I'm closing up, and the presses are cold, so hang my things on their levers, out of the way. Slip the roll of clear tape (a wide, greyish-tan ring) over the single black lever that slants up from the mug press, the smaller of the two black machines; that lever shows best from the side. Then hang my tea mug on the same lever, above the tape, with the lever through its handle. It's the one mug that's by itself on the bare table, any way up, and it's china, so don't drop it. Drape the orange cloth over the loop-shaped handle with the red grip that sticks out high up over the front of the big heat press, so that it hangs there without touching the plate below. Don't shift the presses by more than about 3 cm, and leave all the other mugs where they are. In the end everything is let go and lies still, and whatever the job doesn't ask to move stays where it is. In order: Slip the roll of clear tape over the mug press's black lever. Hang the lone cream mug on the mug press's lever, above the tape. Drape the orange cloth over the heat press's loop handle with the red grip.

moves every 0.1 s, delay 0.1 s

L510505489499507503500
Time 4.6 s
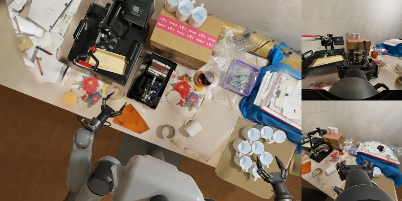C587 R637746198498559580600503500089e577708068 L458780273560528575578502438090e409734132

L520510479498514506500
L515507484499510504500
L516506483499510504492e479484508
L522510476498514506492e475483512
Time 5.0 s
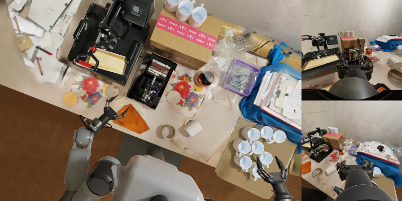C587 R637746198498559580600503500089e577708068 L463783267568533566569505427089e404731134

L516507482499511504494
L516507483499511504493
L521511478498514506495
L516507483499510504500
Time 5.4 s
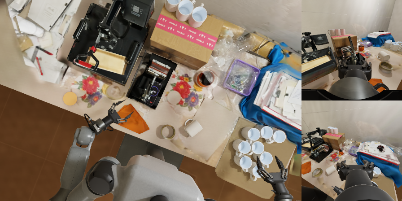C587 R637746198498559580600503500089e577708068 L471786259575539553554508416080e397727138

L516506482499511504494
L521510476498515506495
L516506484499510504500
L517506483499510504494
